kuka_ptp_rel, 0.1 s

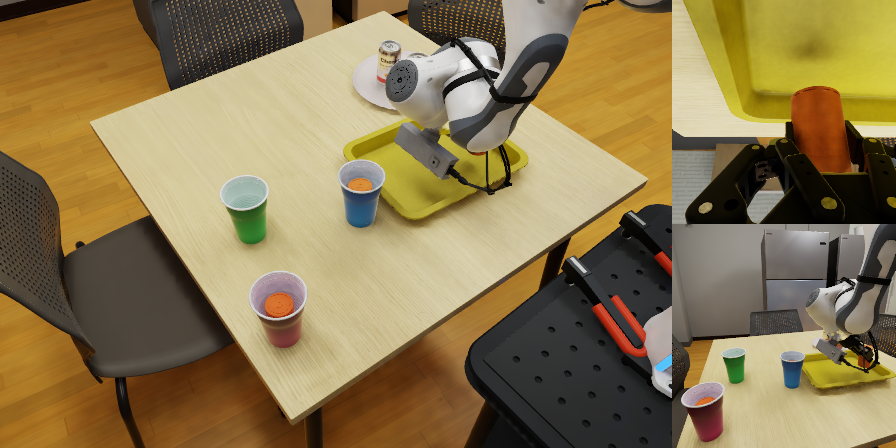R joints 16 34 -14 -120 -57 132 140, 539 -117 79, -1 -71 -70, 100 -1 0, 46. Camera 2 669 836, 53 -40 -75, -61 -79 -1

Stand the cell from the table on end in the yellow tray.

PTP_REL {A1 -0.05, A2 0.96, A3 -0.04, A4 0.45, A5 -0.16, A6 0.39, A7 0.43}
GRIP(6.0)
